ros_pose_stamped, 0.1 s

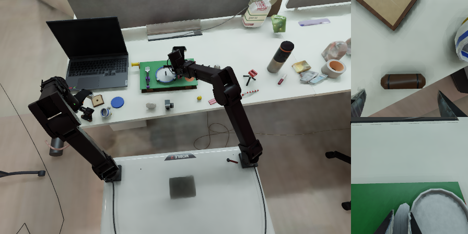R 572 -53 51, 78 -6 -62, -8 -100 0, 17. L 297 461 45, 1 -4 -100, -52 -86 2, 87. Camera -198 31 886, 46 -3 -89, -10 -100 -2
right_pose: {position: {x: 0.5721, y: -0.0526, z: 0.0506}, orientation: {x: 0.899, y: -0.036, z: 0.437, w: 0.016}}
right_gripper: {position: 0.0174}
left_pose: {position: {x: 0.2971, y: 0.4607, z: 0.0454}, orientation: {x: 0.963, y: -0.268, z: 0.011, w: 0.016}}
left_gripper: {position: 0.0873}

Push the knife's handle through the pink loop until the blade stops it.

right_pose: {position: {x: 0.5663, y: -0.0518, z: 0.0496}, orientation: {x: 0.899, y: -0.040, z: 0.436, w: 0.014}}
right_gripper: {position: 0.0000}
left_pose: {position: {x: 0.2970, y: 0.4607, z: 0.0454}, orientation: {x: 0.963, y: -0.268, z: 0.010, w: 0.016}}
left_gripper: {position: 0.0883}
